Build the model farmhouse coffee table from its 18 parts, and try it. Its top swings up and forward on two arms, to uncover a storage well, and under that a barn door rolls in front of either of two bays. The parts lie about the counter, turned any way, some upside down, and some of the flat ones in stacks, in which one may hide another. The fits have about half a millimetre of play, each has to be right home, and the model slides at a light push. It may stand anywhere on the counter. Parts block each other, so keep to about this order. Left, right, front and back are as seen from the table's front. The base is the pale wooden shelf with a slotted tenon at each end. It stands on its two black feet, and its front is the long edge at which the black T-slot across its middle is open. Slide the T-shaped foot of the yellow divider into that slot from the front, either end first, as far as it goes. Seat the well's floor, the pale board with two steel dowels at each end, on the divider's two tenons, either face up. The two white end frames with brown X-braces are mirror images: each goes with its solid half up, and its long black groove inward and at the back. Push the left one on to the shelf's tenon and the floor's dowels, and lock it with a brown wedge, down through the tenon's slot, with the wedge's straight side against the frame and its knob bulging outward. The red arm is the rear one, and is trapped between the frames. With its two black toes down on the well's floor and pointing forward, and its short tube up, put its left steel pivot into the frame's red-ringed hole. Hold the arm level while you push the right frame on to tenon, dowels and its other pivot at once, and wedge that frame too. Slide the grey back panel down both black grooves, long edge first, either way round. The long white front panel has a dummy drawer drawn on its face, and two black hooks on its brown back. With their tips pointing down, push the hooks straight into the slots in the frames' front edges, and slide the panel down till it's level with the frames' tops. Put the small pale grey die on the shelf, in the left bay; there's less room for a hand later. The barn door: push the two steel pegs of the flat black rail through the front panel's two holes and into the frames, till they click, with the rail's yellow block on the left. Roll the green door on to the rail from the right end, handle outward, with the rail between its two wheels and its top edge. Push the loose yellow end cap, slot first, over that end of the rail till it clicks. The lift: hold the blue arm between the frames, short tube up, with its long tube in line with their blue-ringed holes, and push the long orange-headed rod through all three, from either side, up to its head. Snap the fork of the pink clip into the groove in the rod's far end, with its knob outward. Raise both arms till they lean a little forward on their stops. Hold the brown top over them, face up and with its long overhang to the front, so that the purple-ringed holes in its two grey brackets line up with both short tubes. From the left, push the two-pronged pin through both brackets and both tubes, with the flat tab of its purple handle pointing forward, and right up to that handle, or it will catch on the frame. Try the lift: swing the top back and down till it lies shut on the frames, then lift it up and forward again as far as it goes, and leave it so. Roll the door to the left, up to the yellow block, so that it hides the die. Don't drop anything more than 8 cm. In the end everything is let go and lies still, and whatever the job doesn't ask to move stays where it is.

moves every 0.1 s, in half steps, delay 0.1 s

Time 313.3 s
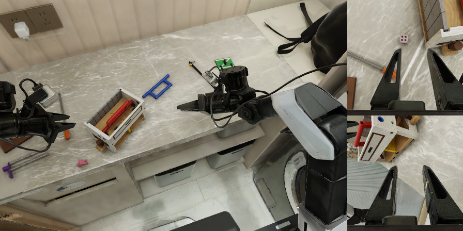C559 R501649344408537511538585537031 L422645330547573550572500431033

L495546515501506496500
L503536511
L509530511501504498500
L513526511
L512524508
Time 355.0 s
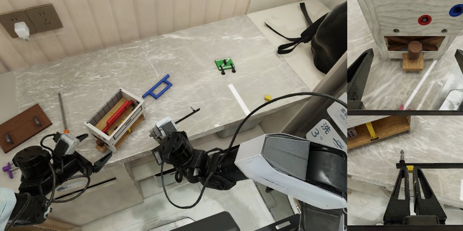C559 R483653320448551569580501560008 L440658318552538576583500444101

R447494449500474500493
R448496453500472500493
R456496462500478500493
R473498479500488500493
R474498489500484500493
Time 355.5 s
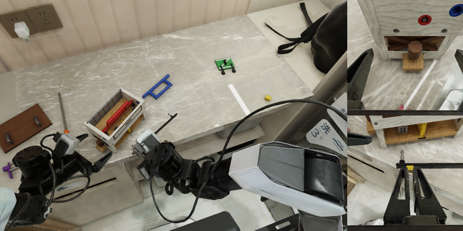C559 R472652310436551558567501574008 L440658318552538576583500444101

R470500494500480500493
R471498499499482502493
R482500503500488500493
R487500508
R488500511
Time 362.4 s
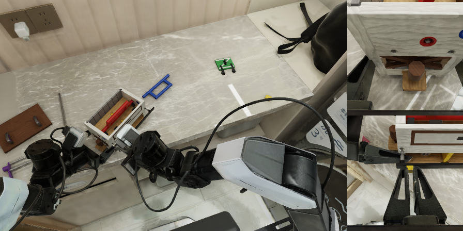C559 R460651312428551548556501583008 L444659324551537578583501445090

R487500506
R487502506
R491500503500498500493
hold
hold
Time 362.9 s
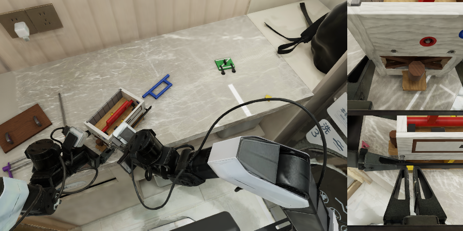C559 R457651314428550548556501583008 L444659324551537578583501445090

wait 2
R497502503
R494502504
R492502506
R491502508501498498493
R491502508
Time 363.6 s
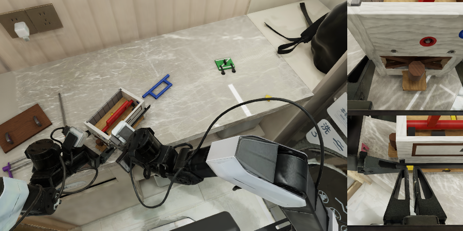C559 R456651315428551548556501583008 L444659324551537578583501445090

R492502506500496500493
R494502504
R495502503
R495502503
R495502503
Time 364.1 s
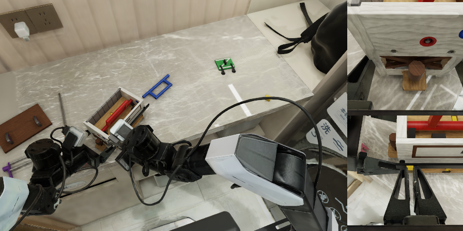C559 R456651315428552547555500584008 L443659325550537578584501445090

R495502503
R495502503
R495502503
R495502503
R495502503
R497502503
R497502501
R497502503
R497502503
R501502503500500500514 L497496501502500501514
R506500502498502499511 L492492504502498501512
R505500504500502500507 L492492506502496501510
R503500503 L486492510503494503500
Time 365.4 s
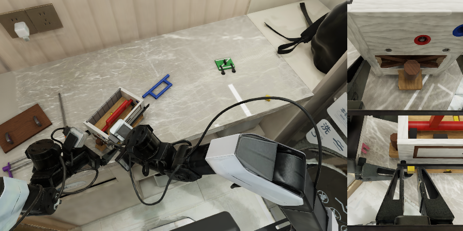C559 R456651315428552546554501584017 L444660324553538576582500443101

L486494510503494503500
L486492510503494503500
R517486487 L472484489503494503500
R534472473 L460476468503494503500
R548468488500508500500 L453460457506496506500
R554474507498518499500 L452446459511496510500
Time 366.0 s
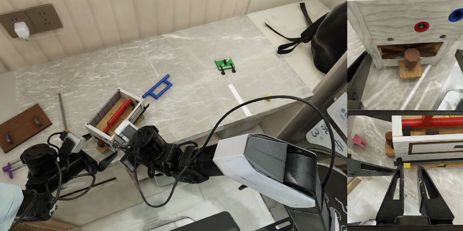C559 R462648314430552549557500582017 L442658317555539574581499441101

R548488514496518499500 L458446469514494509500
R548498526497514497500 L469442473515496511477
R552504540497512497500 L478436470518500516477
R557504550496514499500 L483426467520502517488
R556504552498512499500 L502426480522504518500
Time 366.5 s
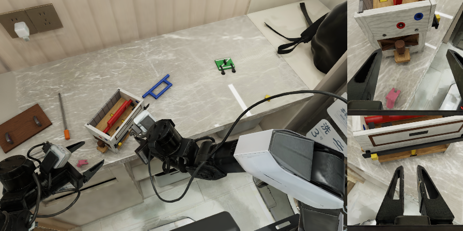C559 R474647322438554557568501573017 L441645306557536574576512436079

R555504552499512497500 L520430492523504518500
R554506554499512497500 L532432498525506519500
R552506553498510499500 L542444512523506518500
R551506555498510499500 L551454525522506516500
R551506555500510500500 L557462531520508515500
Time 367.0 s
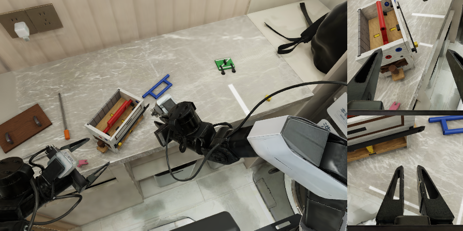C559 R487648335444556562575502566017 L452633304560532573566532432079

R550506554500508500500 L555472537518506514500
R551508555499508497500 L555478543519504513500
R551508557499510497500 L556482546517504512500
R530506535498506499500 L530486535512500508500
R529508535498506499500 L528488537512498508500
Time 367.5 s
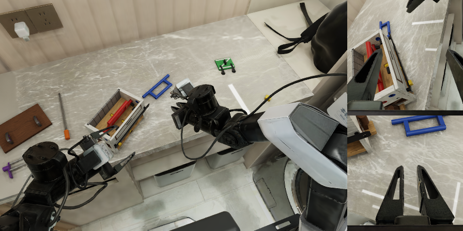C559 R499649348449555566580502560017 L468631310565530570556544430079

R537512542499506497500 L537492546516498509500
R551514555499510497500 L554492554516502509500
R533510534498506499500 L529492541510498508500
R530508535498504499500 L526494542513498506500
R536508544499504497500 L533500553516500509500
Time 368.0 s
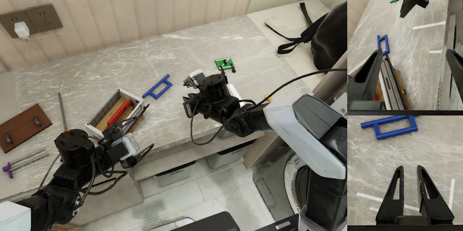C559 R507651357452556567582502557017 L479632316566530569549552430079

R551512557499510497500 L545500561516502509500
R530510535498506499500 L524502544509498505500
R529510535496506499500 L523502545511496506500
R536510544496506499500 L530506556516498509500
R549512556499510497500 L542506564518500510500
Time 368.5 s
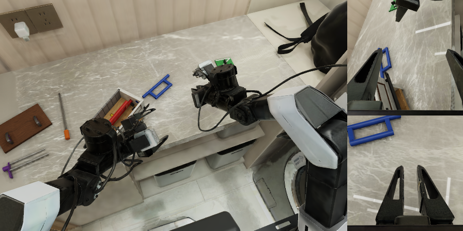C559 R516652368457557570586502552017 L490634326569528567541562433079

R532510536499506497500 L520510547509496505500
R529510535498504499500 L518510548511498506500
R536510544498506499500 L522512560514500509500
R549512556498510499500 L533514568516500508500
R530510535498506499500 L516514547509498505500
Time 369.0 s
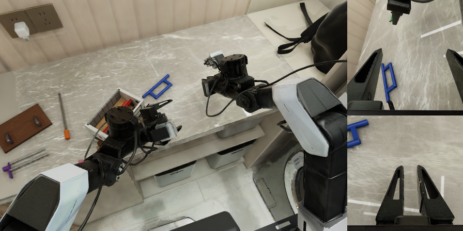C559 R526654380462558572589502546017 L500640335571528565533569435079

R529510535499506497500 L510516545509498505500
R536510545497508497500 L512514554513498506500
R547512555496510499500 L515516562516498508500
R550512559498512499500 L505514544509496505500
R546512557498512499500 L491502527506494502500
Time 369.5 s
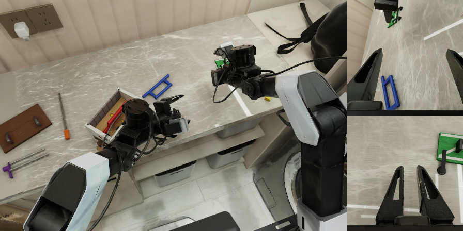C559 R536656391468559574592501539017 L507648343572529563526573437079

R542512552498510499500 L485488520506492500500
R530510535498508499500 L483478520509492499500
R523508526498508499500 L483480520506492500500
R520506523496508499500 L483482520506492500500
R520506523496510499500 L483482520506490500500
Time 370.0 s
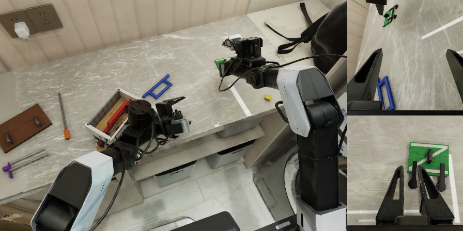C559 R543658401474560575595501532017 L507648343573529562526573436079

R518506521498508499500 L483482520506490500500
R514506515498506499500 L484482518506492500500
R513506513 L484482518506492500500
R509506511498506499500 L484482518506492500500
R510506509 L484482518507492498500
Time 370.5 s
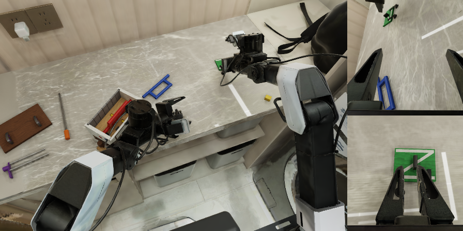C559 R547658405479561577596501526017 L507649343572529563526573436079

R510506509498504499500 L484482518507492498500
R510506508 L483482520506492500500
R505504504 L482486517504492501500
L482484517504492499500
R498504499 L483482520506490500500
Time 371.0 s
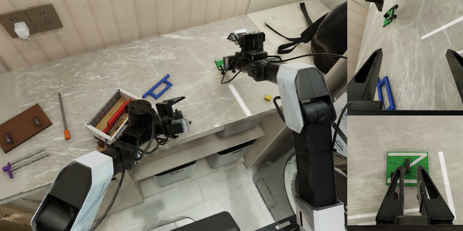C559 R549658406480561577597500525017 L507649343573529562525573436079

R498504499 L481482519506490500500
R499504497 L484482518506492500500
R499504497 L484480518507492498500
R499504497 L483480520507492498500
L483482520506492500500
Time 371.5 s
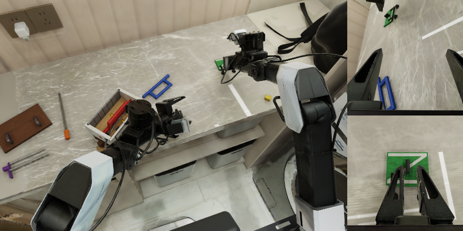C559 R549658407480561577597500525017 L507648343573528563526573437079

L482484517506492500500
L481484519506492500500
L483484520506490500500
L481484519506490500500
L484484518504492499500
L484484518504492499500
L482484517506492500500
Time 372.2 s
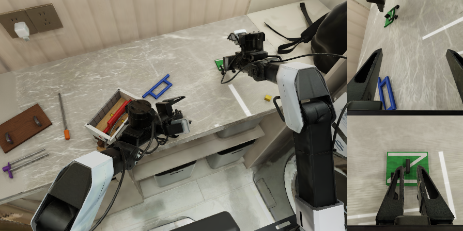C559 R549659406480561577597501524017 L507648343572529563526573437079

L484484518506492500500
L483482520506492500500
L483482520506492500500
L484484518504492499500
L484484518504492499500
L483484520506492500500
L483484520506492500500
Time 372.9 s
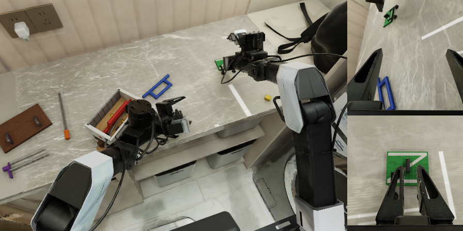C559 R549659406480561577597501524017 L507648343573529563526573437079

L481484519506490500500
L481482519506490500500
L484482518506492500500
L484484518506492500500
L484484518506492500500
L484484518506492500500
L484484518506492500500
L484484518506492500500
L484484518506492500500
L484484518506492500500
L485488514504494499500
L491490510
L491494508
L494496506
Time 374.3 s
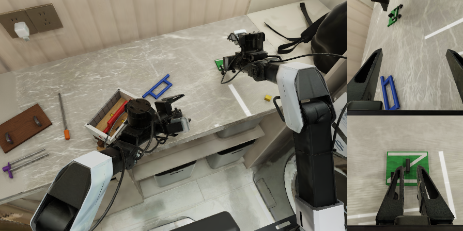C559 R549659406480561577597501524017 L506647344572527564527574439079

L494496506
L494496506
L494496506
L492496506
L494498504
L494498504
L494498504
L495498503
L497498503
L497498503
L497498503
L495498503
L497498503
L497500503
L495500503
R496512507 L495498503
R489526513 L497498503
R490534518 L497498503
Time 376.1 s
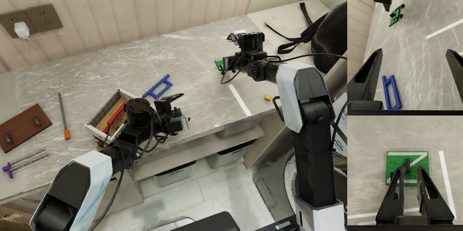C559 R549661407481562576597501524017 L506646345571527565527575439079

R491532516 L497500503
R491518514 L497500503
R494510513 L495500503
R495502509 L495498503
R496500505 L497500503
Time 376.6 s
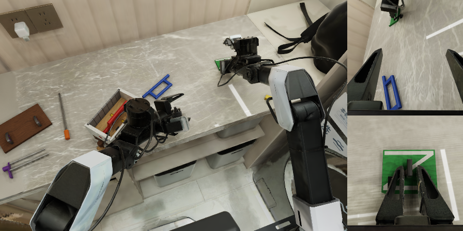C559 R547667410481562576597501524017 L506646345571527565527575439079

R497498503502500501483 L497500503
R497498501502500501483 L495500503
R496498501502500501495 L495500503
R495498503502500501495 L495500503
R496496501503500499495 L497498503
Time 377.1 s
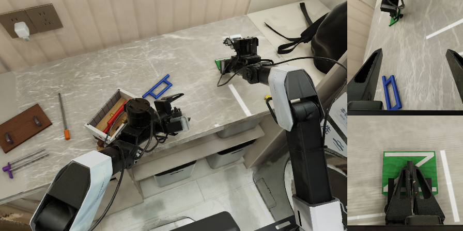C559 R547667410481562576597501524006 L506646345571527565527575439079

R496488501 L497498503
R496480501 L497500503
R496464501 L497500503
R497448501 L497500503
R496434505 L497500503
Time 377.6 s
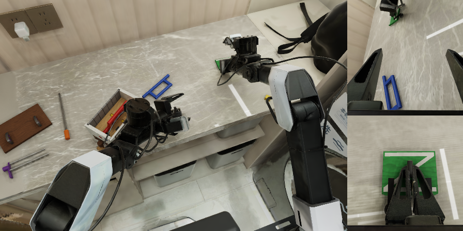C559 R547664410482563575597500523006 L506646345571527565528575439079

R496434505 L497500503
R497458503
R497478503
R497492501
R497494501
